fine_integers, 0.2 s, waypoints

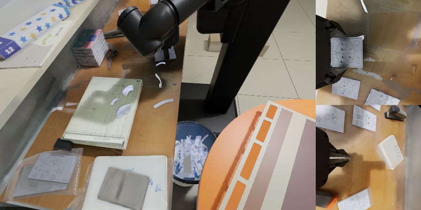R 277 -407 48, 46 2 -89, 6 -100 0, 6. L 190 100 25, 5 -15 -99, 29 -94 15, 92. Camera 76 841 620, 14 -54 -83, -99 -15 -7
27706,-40659,4774,-30413,-845,-7375,597,19008,9955,2529,29558,4447,347,9214

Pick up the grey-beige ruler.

24682,-40853,5295,-30635,-853,-6310,2097,19196,7148,2550,29361,5069,482,8172
